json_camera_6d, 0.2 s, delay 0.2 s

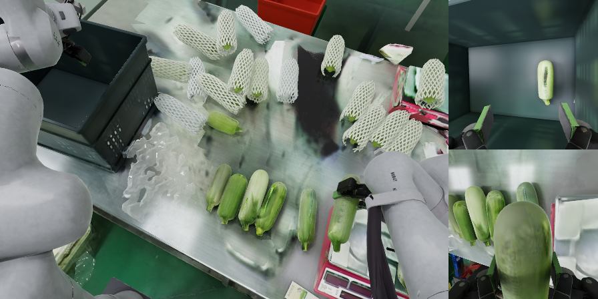R 352 147 826, -32 32 89, 86 49 13, 66. L -463 -285 866, -13 6 99, 91 41 9, 88. Camera 1032, 0 -48 -88
{"right": {"position": [0.352, 0.147, 0.826], "rotation": [0.399, -0.810, 0.431, 0.859, 0.494, 0.134], "gripper": 0.066}, "left": {"position": [-0.463, -0.285, 0.866], "rotation": [0.397, -0.911, 0.107, 0.909, 0.407, 0.093], "gripper": 0.088}}

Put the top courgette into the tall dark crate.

{"right": {"position": [0.233, 0.067, 0.803], "rotation": [0.437, -0.798, 0.414, 0.684, 0.594, 0.424], "gripper": 0.026}, "left": {"position": [-0.338, -0.265, 0.803], "rotation": [0.366, -0.923, 0.121, 0.931, 0.362, -0.052], "gripper": 0.088}}
